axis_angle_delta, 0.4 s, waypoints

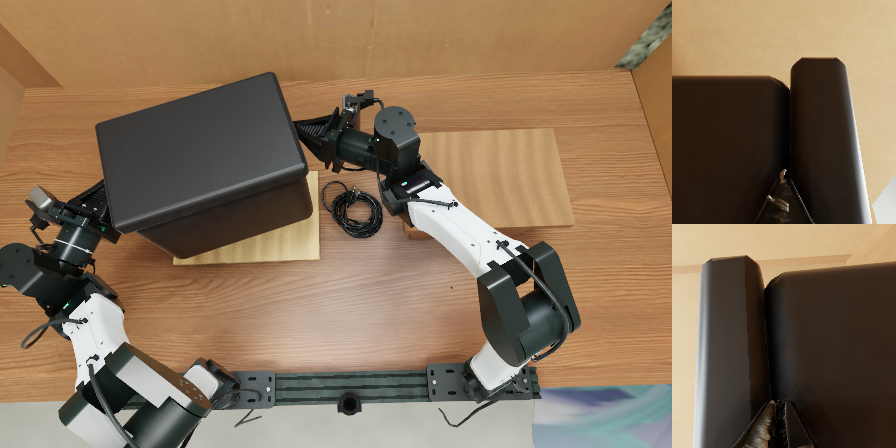R 421 77 131, 43 90 -6, -8 -3 -100, 0. L 333 390 128, 94 -34 1, -2 -3 100, 0. Camera 21 11 757, 34 1 -94, -3 -100 -2

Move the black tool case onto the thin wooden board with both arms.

right position: -2.2 2.2 -1.5; rotation: 0.24 -0.41 0.88 5.8
left position: -1.4 -3.9 -3.3; rotation: 0.35 -0.22 -0.91 11.0
